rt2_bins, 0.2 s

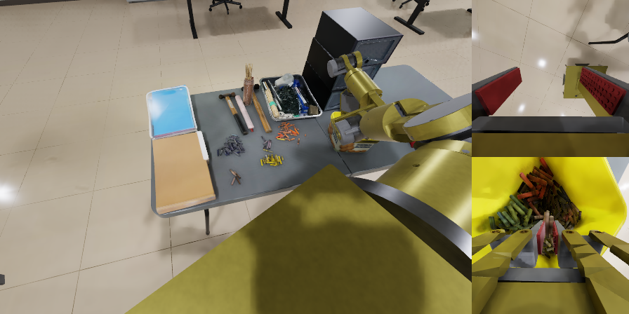R 293 -900 91, -28 -22 -94, -96 -4 29, 12. L 411 439 252, -1 0 -100, 0 -100 0, 83. Base. Head -35 54. Camera 51 -38 824, 47 -34 -81, -58 -81 0

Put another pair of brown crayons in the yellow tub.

0 105 125 110 128 133 120 239 128 128 128 128 128 128 0 128 128 127 128 128
